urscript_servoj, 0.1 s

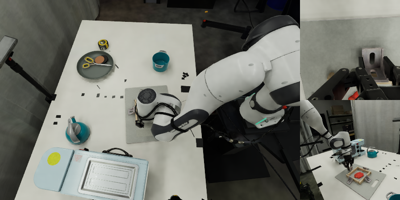R joints 29 37 -24 -119 30 151 72, 566 27 39, -1 0 -100, 100 0 -1, 35. Camera 585 343 930, -4 -48 -88, -100 8 0
servoj([0.4988, 0.6522, -0.4206, -2.0799, 0.5317, 2.6359, 1.2653])
rq_move(153)

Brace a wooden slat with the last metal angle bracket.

servoj([0.4754, 0.6724, -0.4095, -2.0658, 0.5399, 2.6430, 1.2397])
rq_move(255)
